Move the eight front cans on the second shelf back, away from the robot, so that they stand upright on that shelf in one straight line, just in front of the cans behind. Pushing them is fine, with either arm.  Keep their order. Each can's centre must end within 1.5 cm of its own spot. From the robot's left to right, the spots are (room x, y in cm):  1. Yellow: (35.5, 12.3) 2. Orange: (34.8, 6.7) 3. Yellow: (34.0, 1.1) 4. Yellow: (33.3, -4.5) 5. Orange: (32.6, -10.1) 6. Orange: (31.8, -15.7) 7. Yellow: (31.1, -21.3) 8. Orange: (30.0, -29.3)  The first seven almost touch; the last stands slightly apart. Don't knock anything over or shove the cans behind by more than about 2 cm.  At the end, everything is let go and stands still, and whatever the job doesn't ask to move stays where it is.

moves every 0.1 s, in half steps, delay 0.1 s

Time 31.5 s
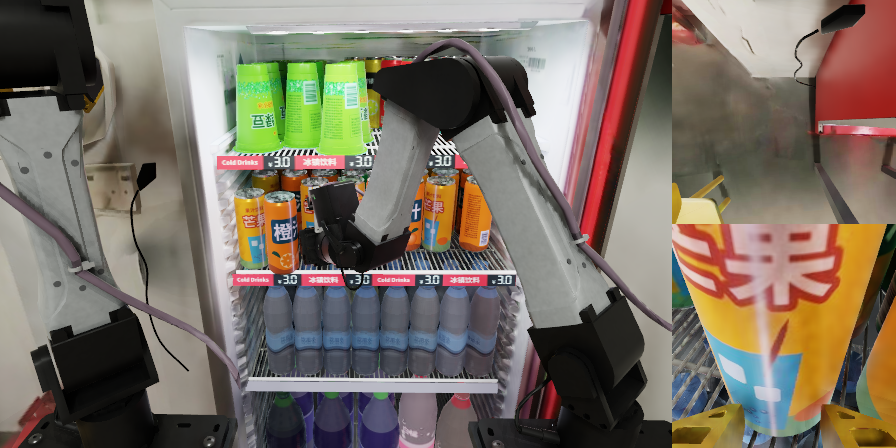C523 R492588440476536590597500526031 L404520398498588547600502501094

R504460466507508507500
R510462436507506507500
R514462413506504506500
R514468409503504505500
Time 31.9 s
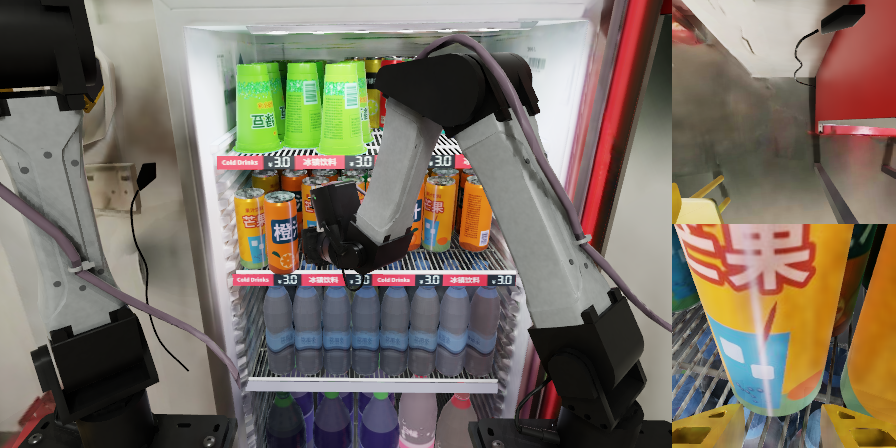C523 R494587438479535591597501523031 L404520398498588547600502501094

R513476407503504505500
R511476406503506505500
R509478410502506506500
R483488432499506503500
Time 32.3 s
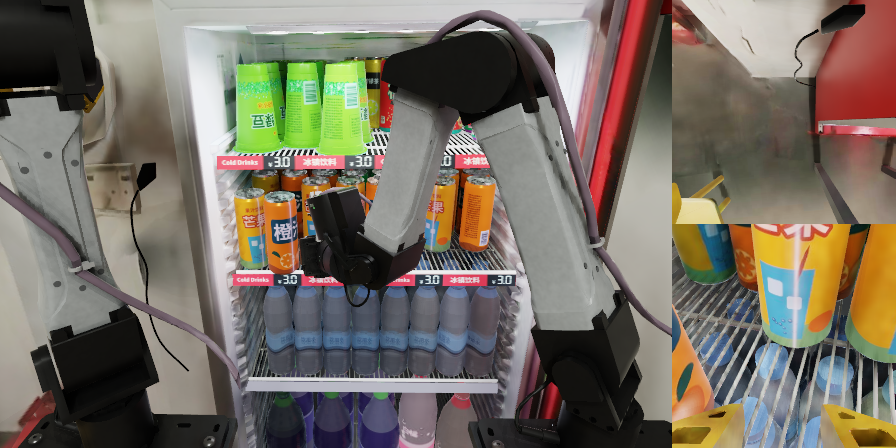C523 R494584422477534591597501524031 L404520398498588547600502501094

R462500454498508501500
R449508467499508498500
R453500483502508503500
R464502483502508503500
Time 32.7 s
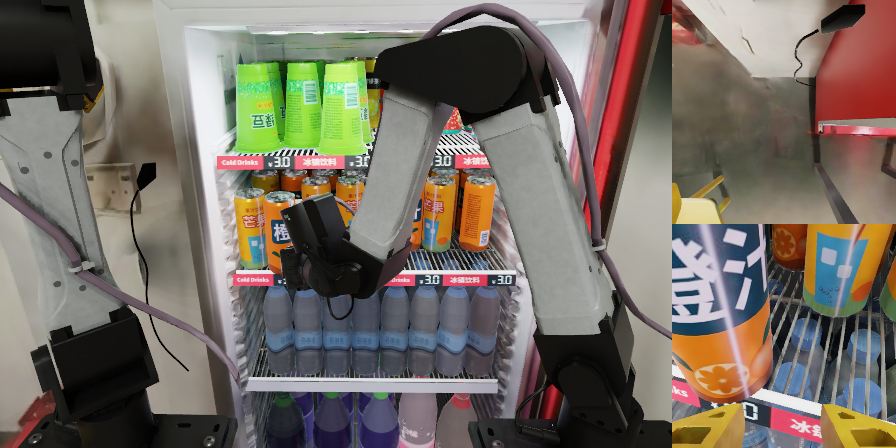C523 R487585414477536590597500525031 L404520398498588547600502501094

R473502482501508502500
R471500481501506502500
R473498482502506503500
R481498486502506503500
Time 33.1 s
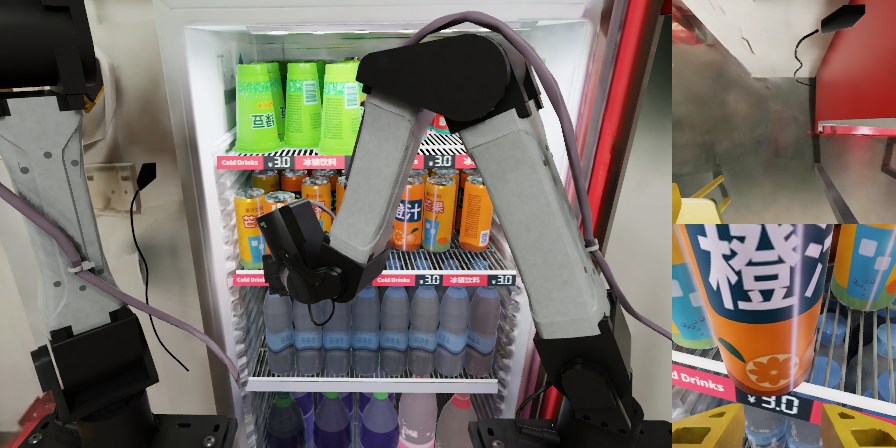C523 R482586412478537590597499524031 L404520398498588547600502501094

R491500494501506502500
R498500504
R501500509
R503502512
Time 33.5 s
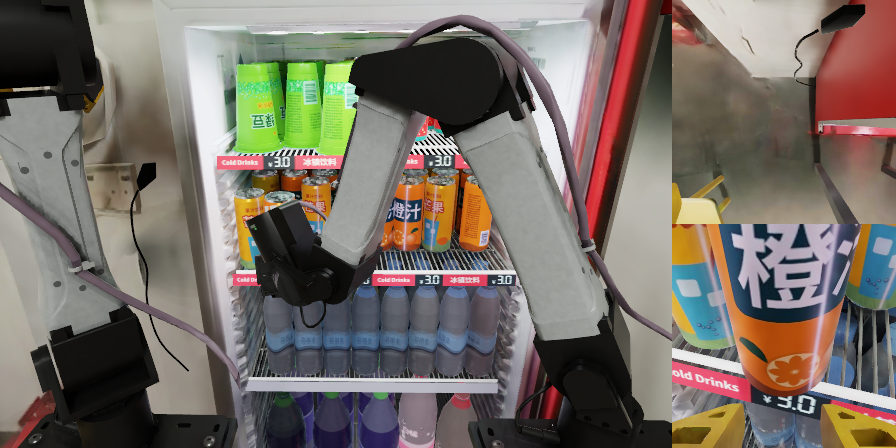C523 R479586412479537591597500523031 L404520398498588547600502501094

R501502512
R502500511
R502498506
R501496504
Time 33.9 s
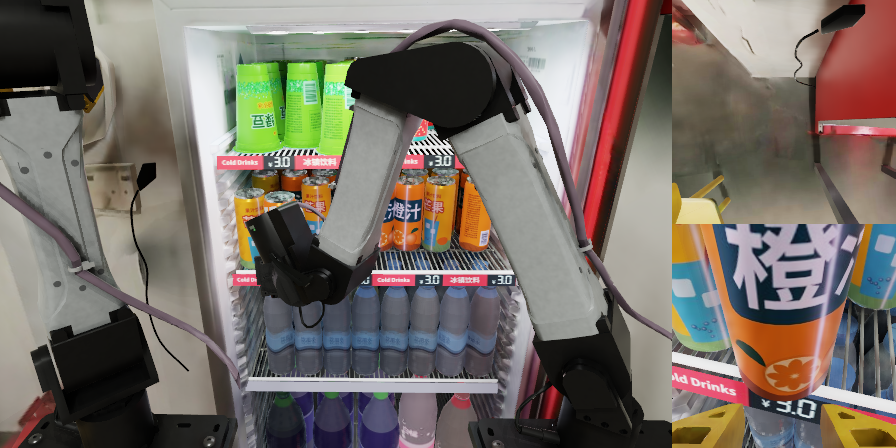C523 R479587413480537591598499522031 L404520398498588547600502501094

R499496503
R499496503
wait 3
R498496511501496502500
R496494519502492503500
R494502538500492500500
R491512552497494495500
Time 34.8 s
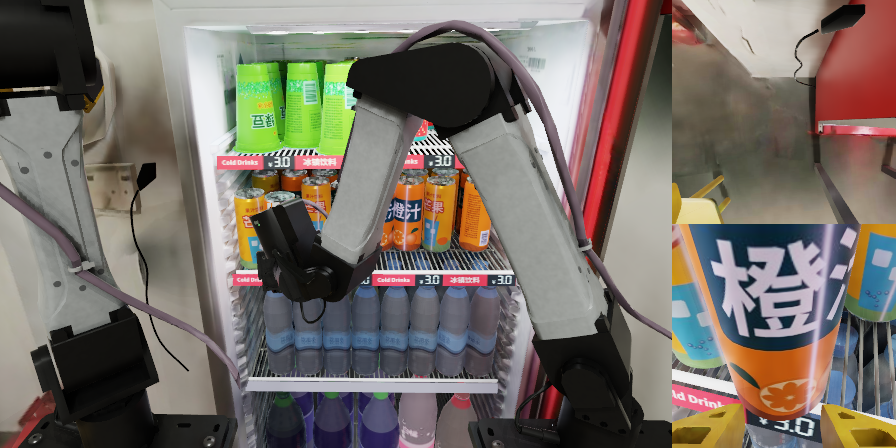C523 R479586416478535591597502523031 L404520398498588547600502501094

R493514562497498495500
R500512568
R505510572498504497500
R505510572498504497500
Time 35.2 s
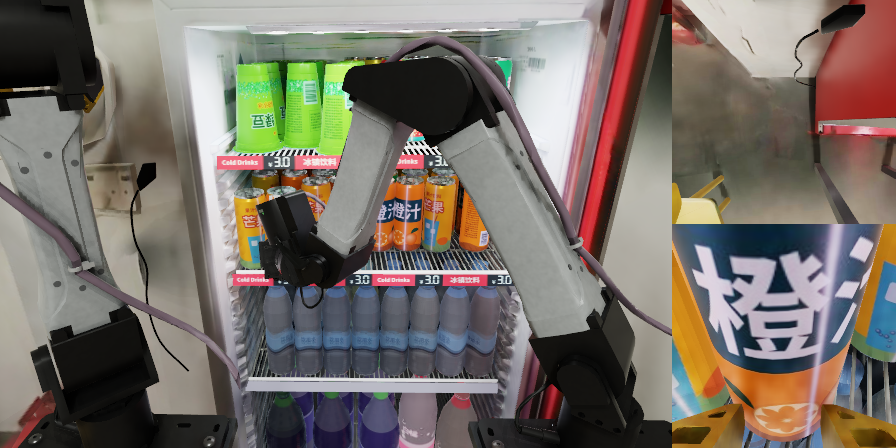C523 R478587427479536591597501522031 L404520398498588547600502501094

R507508568498504497495
R506508563498504497495
R504508545
R502506532
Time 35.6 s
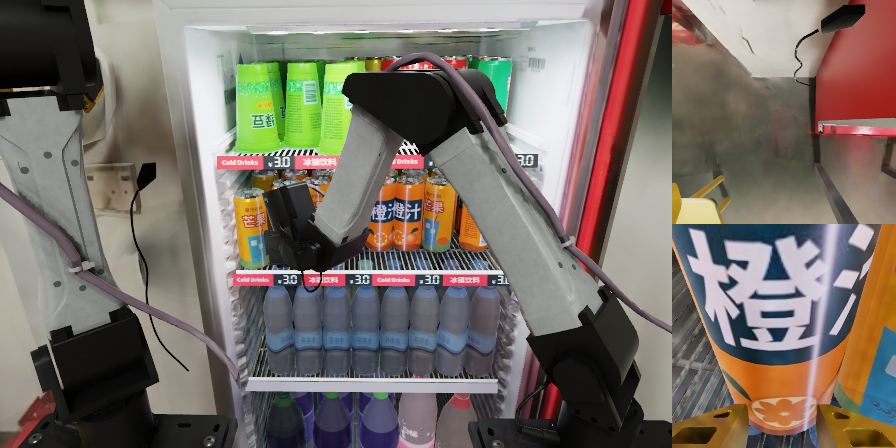C523 R479587438482536591598501519027 L404520398498588547600502501094

R501486494501502502500
R498466468506502506500
R504466435504502507500
R516466412503504505500
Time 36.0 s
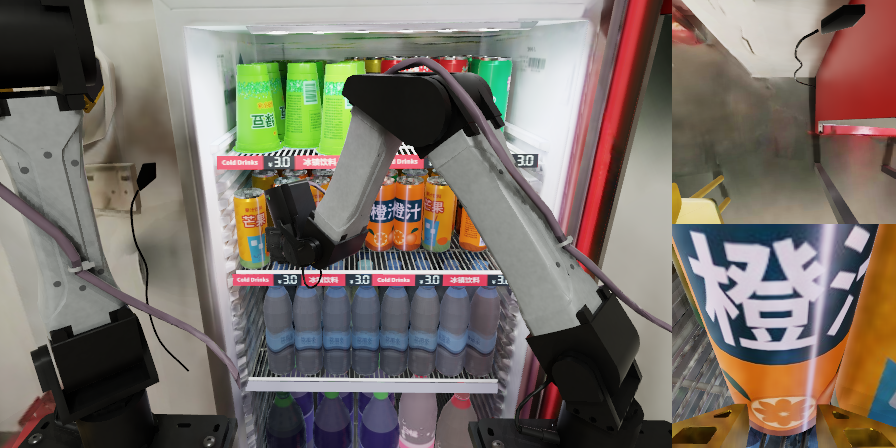C523 R479587440482535592598501519027 L404520398498588547600502501094

R511466416503502505500
R504472416
R503480411501504502500
R503484421
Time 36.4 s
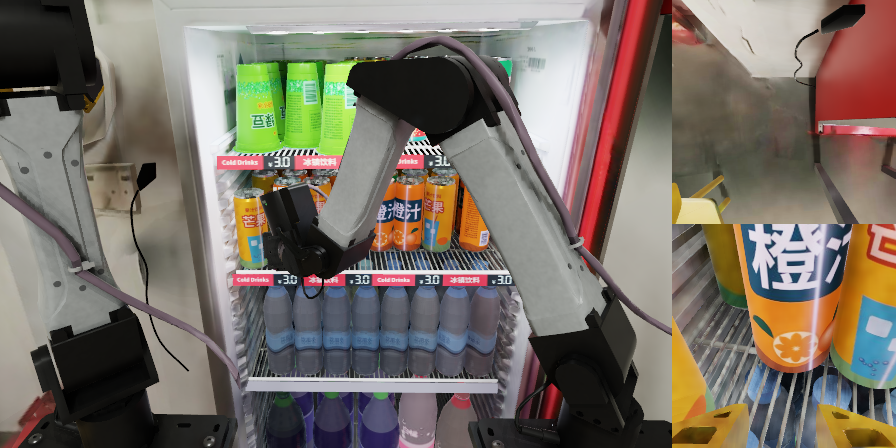C523 R479585428481534592598502520027 L404520398498588547600502501094

R478492442498502501504
R463502462497502499500
R449508471
R453502481501502502500
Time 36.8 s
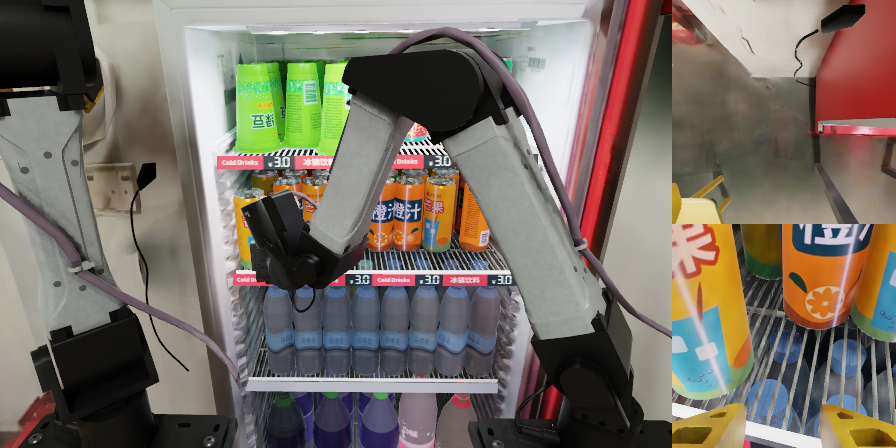C523 R475585420480536591598501521030 L404520398498588547600502501094

R464510478
R473510477
R470504477501502502500
R473504475
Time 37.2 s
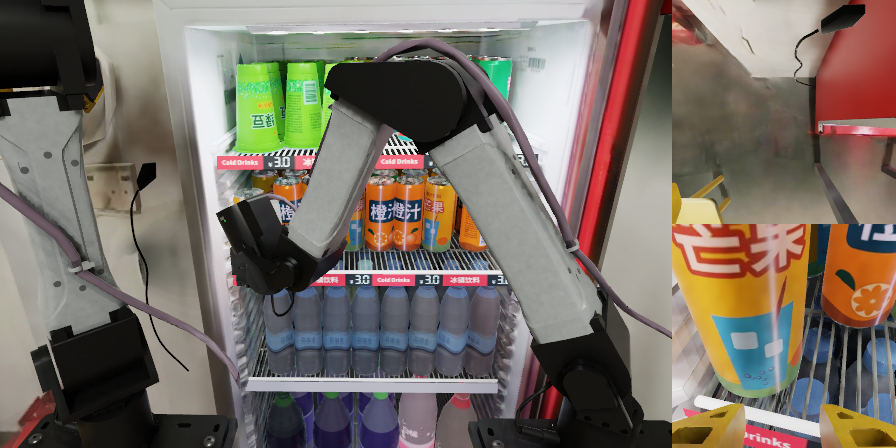C523 R468586418480536591598501521030 L404520398498588547600502501094

R484504487500500500500
R493506497
R498506504
R501506509
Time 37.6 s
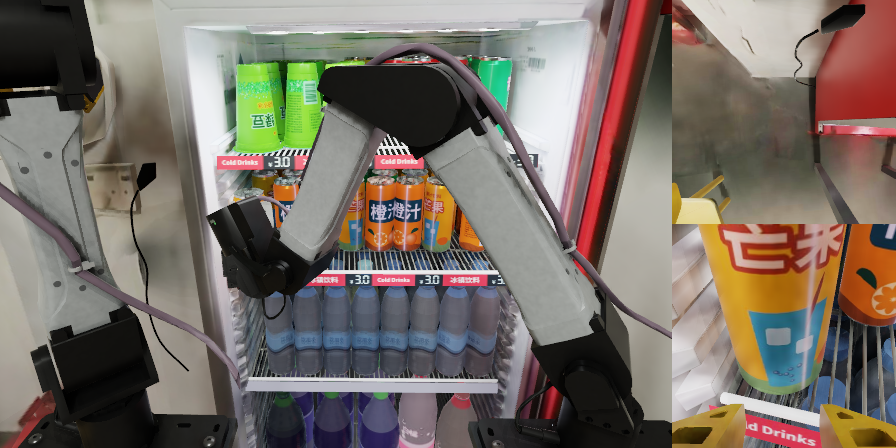C523 R466586417479535591598501522030 L404520398498588547600502501094

R499508510499500496500
R498506508
R499504506
R500506500
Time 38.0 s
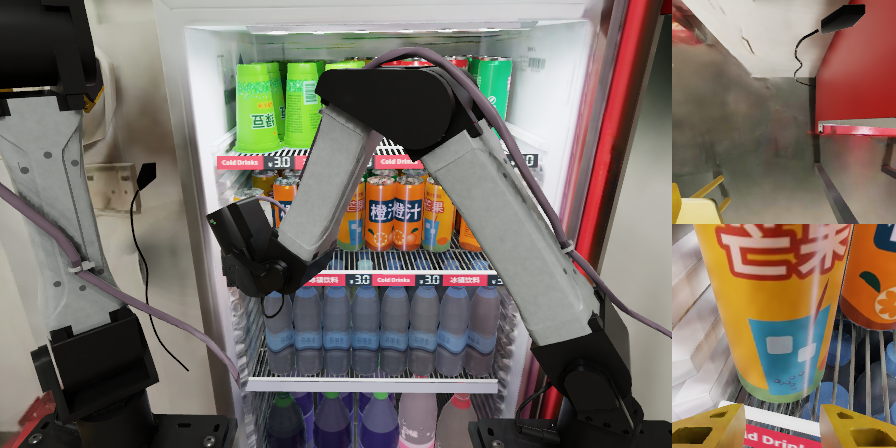C523 R465586418480535591598501521030 L404520398498588547600502501094

R501506497
R501508497
R501506497
R501506497
R501506497
R501506497
R501506497
R502506499
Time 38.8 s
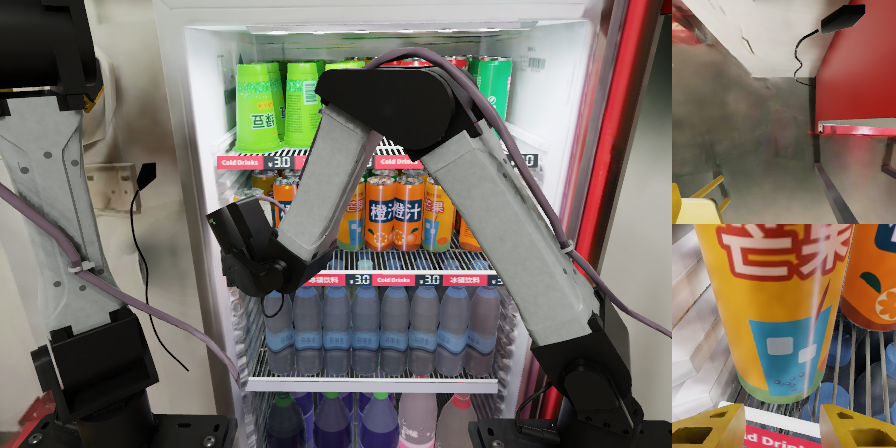C523 R465586418480535591598501521030 L404520398498588547600502501094

hold
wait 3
R498500508500498500500
R494498516501496502500
R488496537502494503500
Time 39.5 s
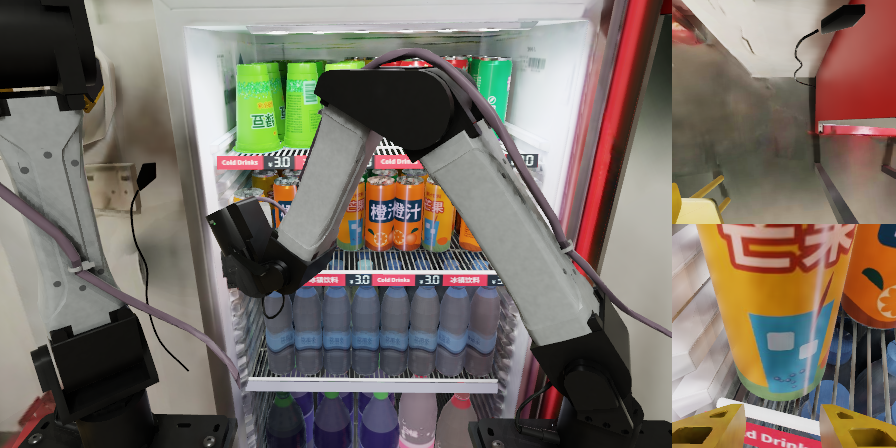C523 R465587419479536591598500522030 L404520398498588547600502501094

R484496552502492503500
R488500558500494500500
R494504559499496498500
R502504561499502498500
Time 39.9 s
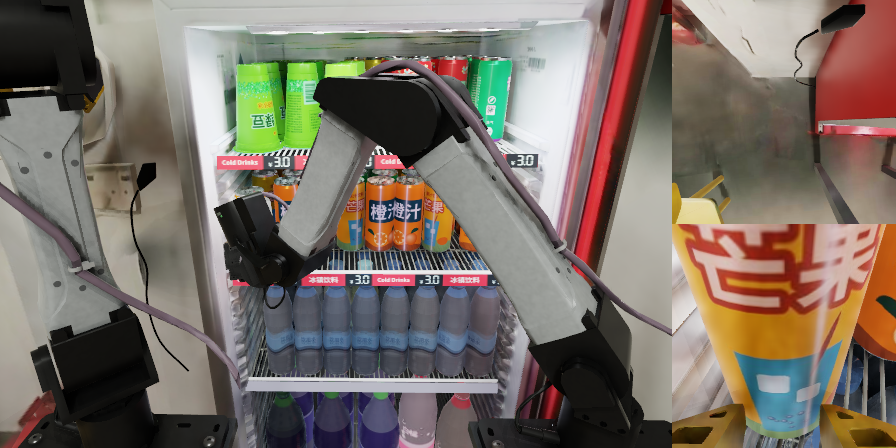C523 R464587427477536591597501524030 L404520398498588547600502501094

R505504557499506498500
R506502544500506500500
R508500538501510502500
R512500533501512502500
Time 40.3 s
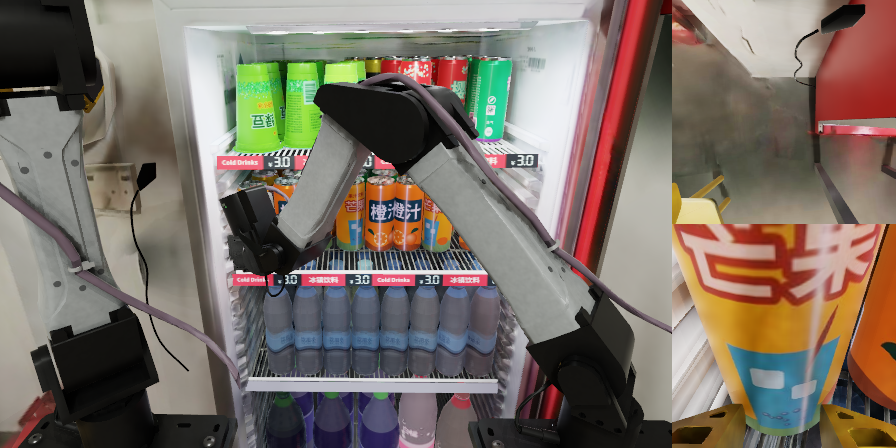C523 R464588435479536591597500523030 L404520398498588547600502501094

R514498532501514502500
R516498528501514502500
R517496525502514503500
R519498525502516503500
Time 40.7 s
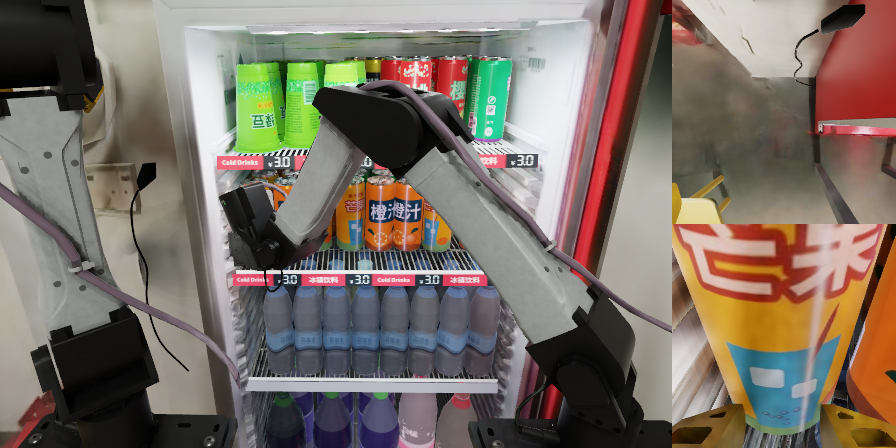C523 R464588439481537591598500520030 L404520398498588547600502501094

R519498525501516502500
R519498521501514502500
R514498514501508502500
R509500511500504500500
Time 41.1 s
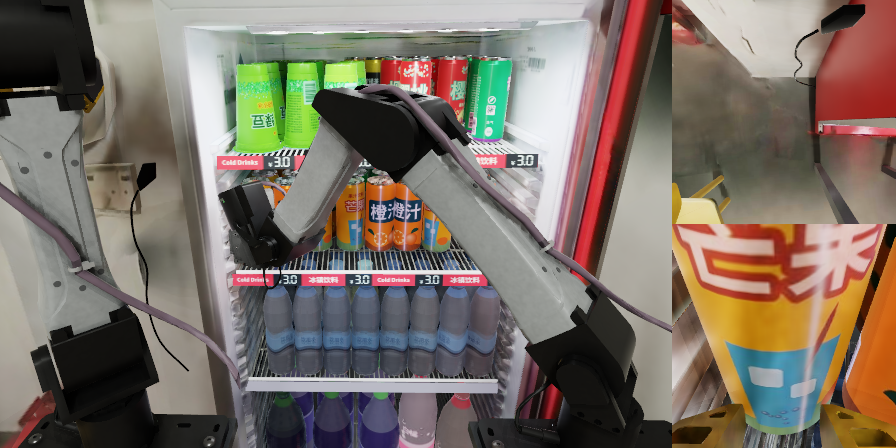C523 R464588441484537592598500518030 L404520398498588547600502501094

R508500509
R508500509
R510500508
R510500508
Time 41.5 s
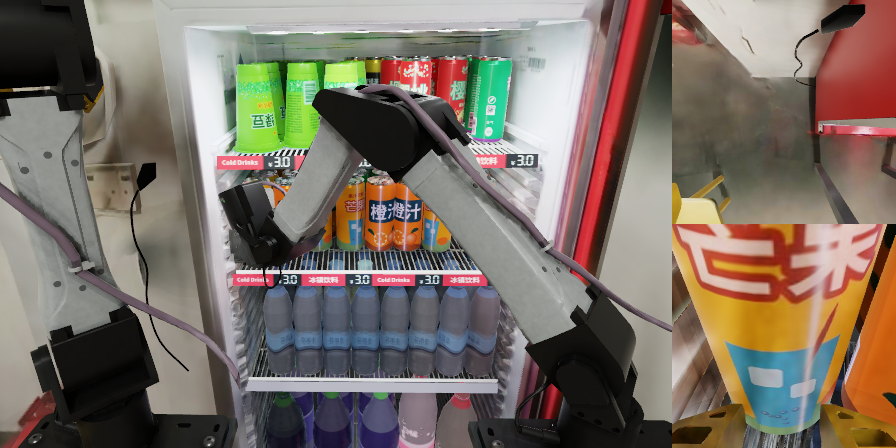C523 R464588441484537592598500517030 L404520398498588547600502501094

R509500506
R509500506
R509500506
R507500507
R506500506
R504500502
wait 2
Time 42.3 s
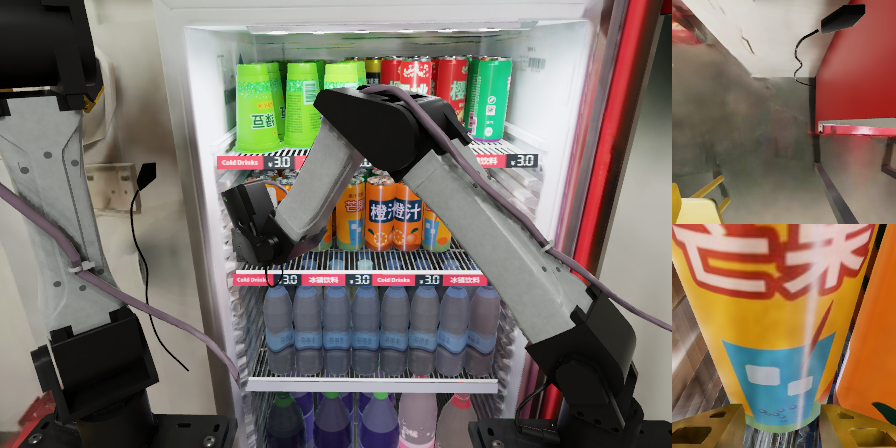C523 R465588442485537592599500517030 L404520398498588547600502501094

hold
R494480477505500504500
R488458453507498507500
R496460426507498507500
R503460404504498507500
R499452397504496507500
R511452401506500508510
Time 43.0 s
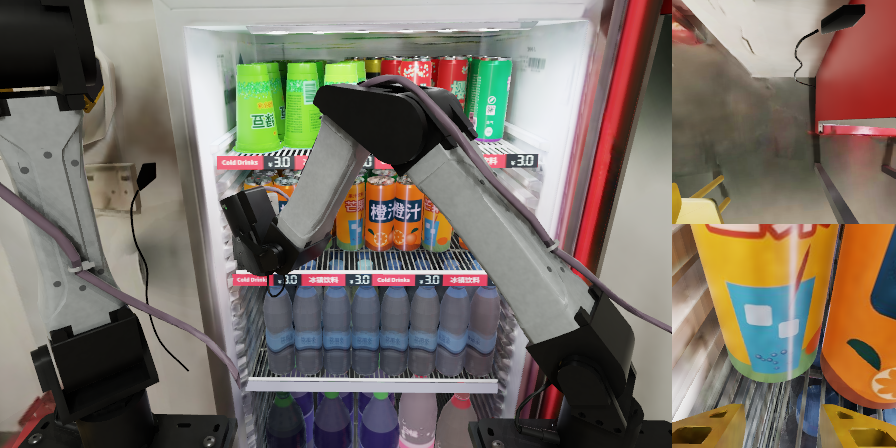C523 R467588434485536592599499516030 L404520398498588547600502501094

R525454404506506508510
R535460405506508508506
R523464429506506508500
R533464434506510508516
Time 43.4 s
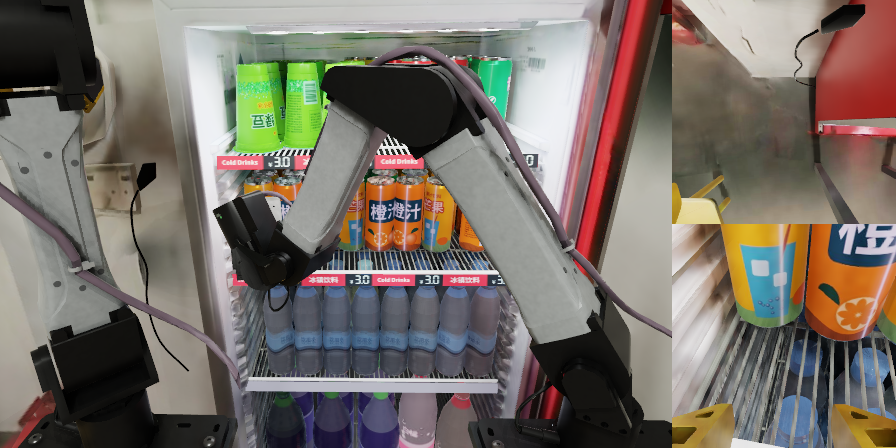C523 R470585421487535593599499514040 L404520398498588547600502501094

R548466432506512506515
R560466421506516506507
R544468437506512506500
R549468441507514507518
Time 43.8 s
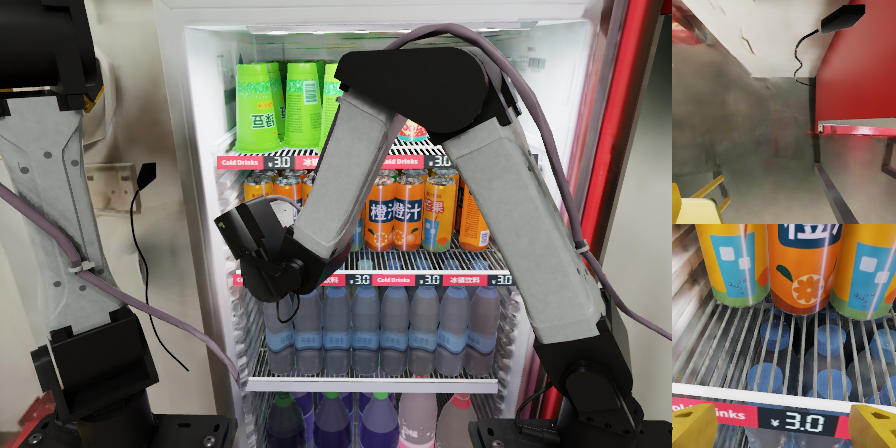C523 R477583412493534594600499507055 L404520398498588547600502501094

R559470437509516506518
R571468426511520505509
R550470442509514506500
R551468447511514509516
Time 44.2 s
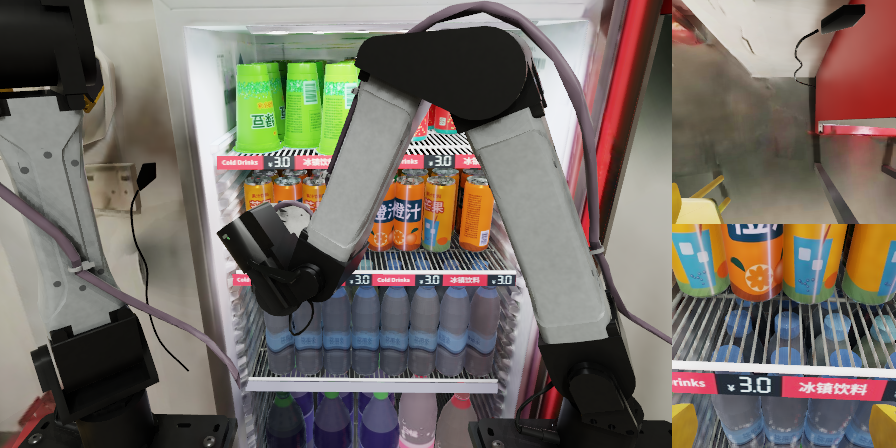C523 R486581404502531595600498499072 L404520398498588547600502501094

R552472448508514509516
R553474443509514506508
R546472450509514511500
R534474461509510511500
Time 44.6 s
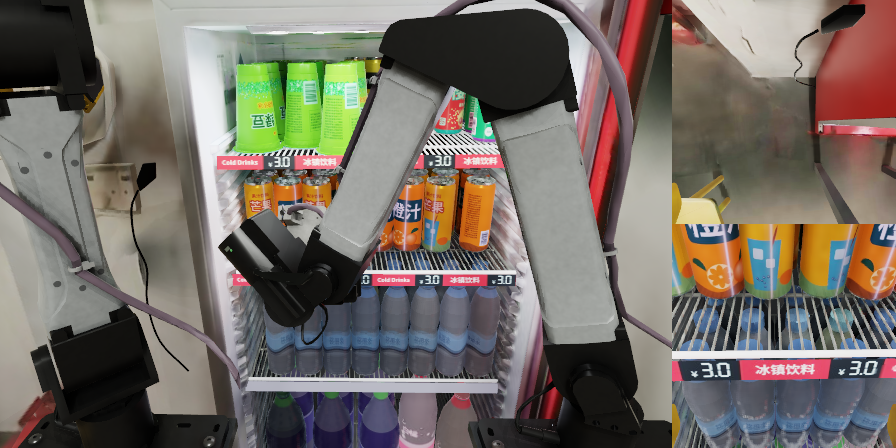C523 R492580399508530595600496493088 L404520398498588547600502501094

R530476466508508512506
R528480467508506509506
R527482468508504509500
R523482470508504509500
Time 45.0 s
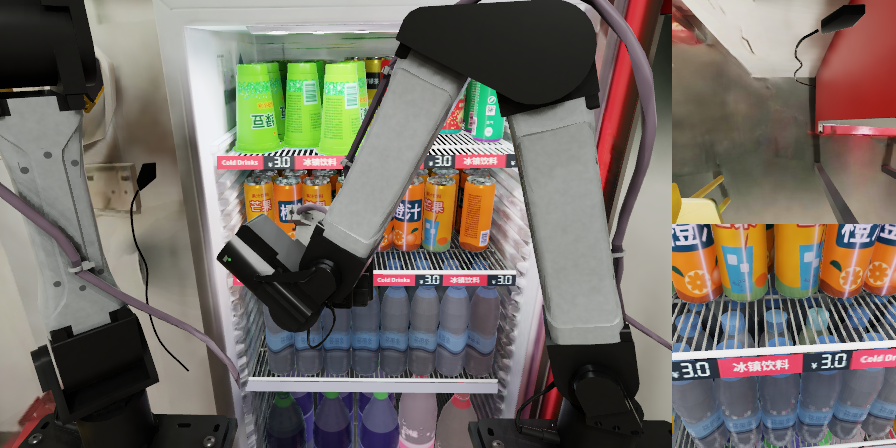C523 R497578395514528595599498486093 L404520398498588547600502501094

R519488478506502506500
R514494486503502505500
R513500491503502501500
R512500492
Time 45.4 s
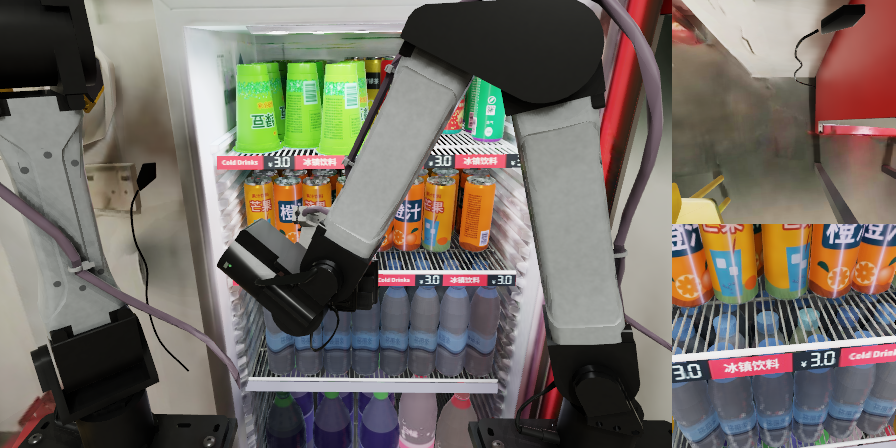C523 R499578394516527595599500484093 L404520398498588547600502501094

R509498492
R508500490
R508500490
R508500490
R508500490
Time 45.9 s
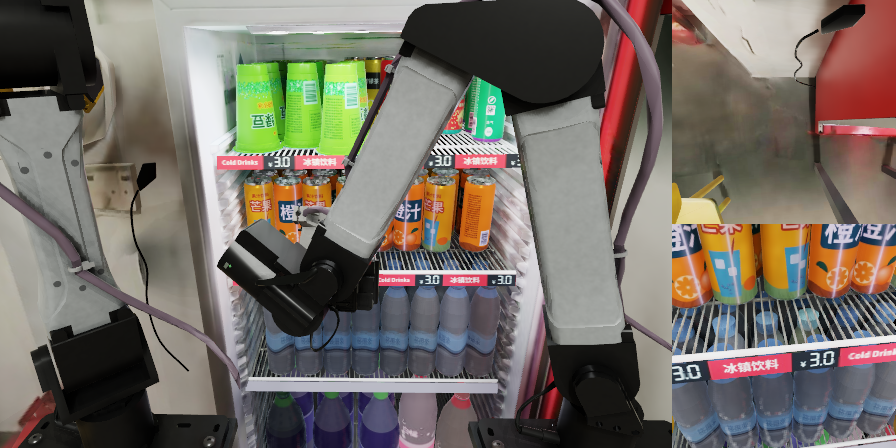C523 R499578394516526595599500484093 L404520398498588547600502501094

R509500489
R509500489
R509500489
R509500489
R508500490
R509502492
R507500493
R506500494
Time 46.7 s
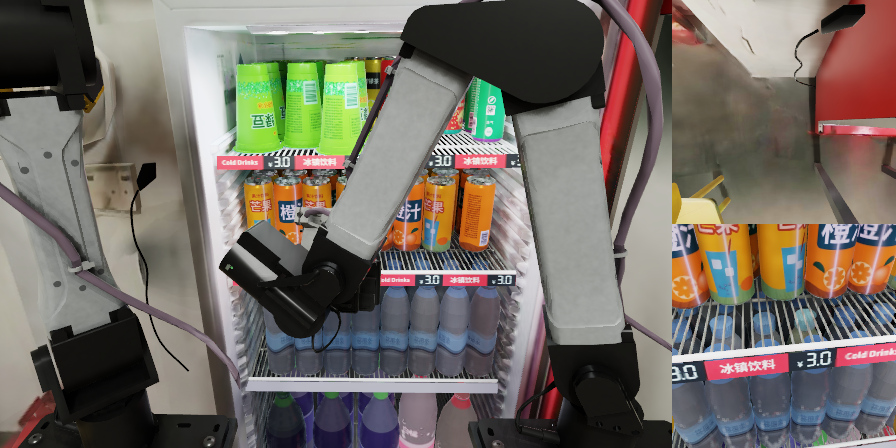C523 R499578394516526595599500483093 L404520398498588547600502501094

R506500494
R506500494
R506500494
R506500494
R504498495
R499496496
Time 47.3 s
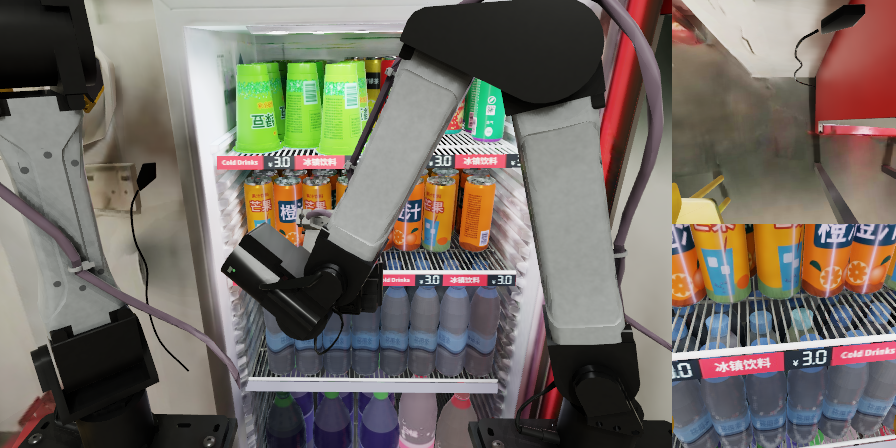C523 R500578394517526595599499483093 L404520398498588547600502501094

R498494497
R496494498
R496494498
R496494498
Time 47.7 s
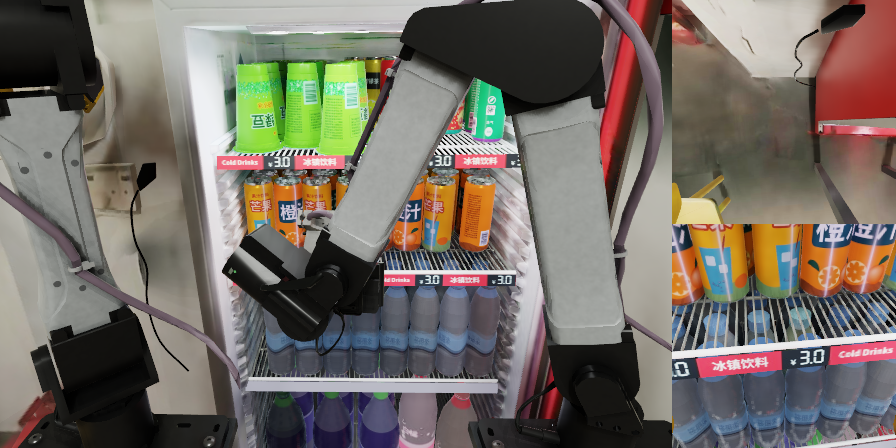C523 R501579393517526595599498483093 L404520398498588547600502501094

R496494498
R496494498
R496494498
R498494497
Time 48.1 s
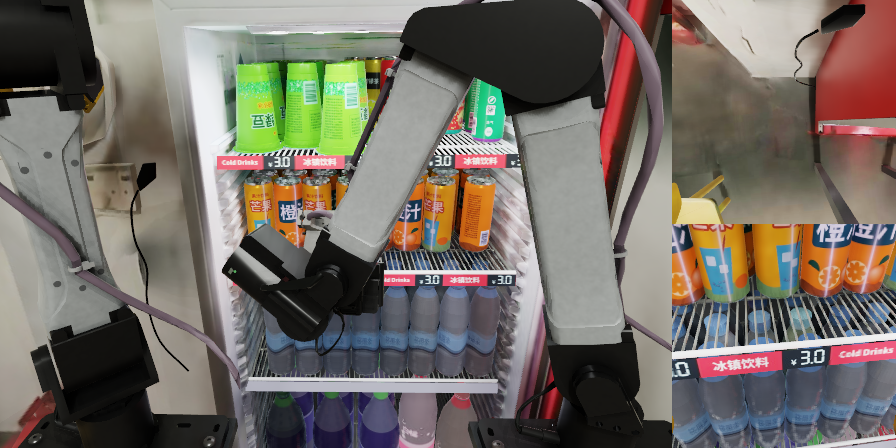C523 R500579393517526595599499483093 L404520398498588547600502501094

R499494498
R499496498
hold
hold
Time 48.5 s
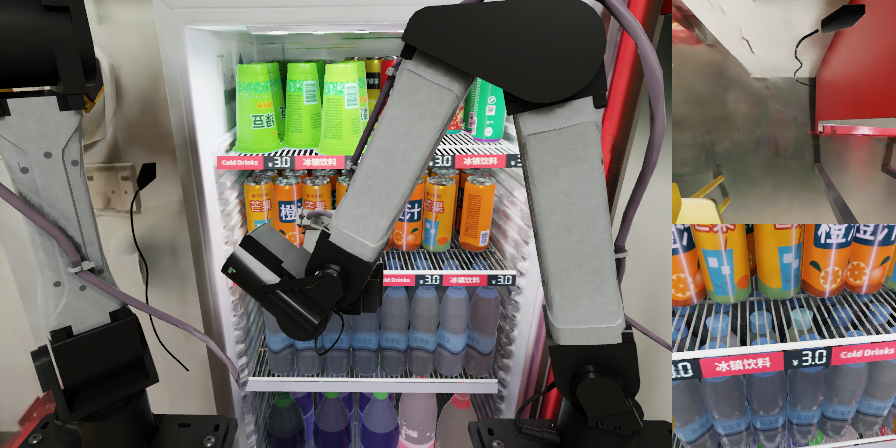C523 R500578393516525595599499483093 L404520398498588547600502501094

done
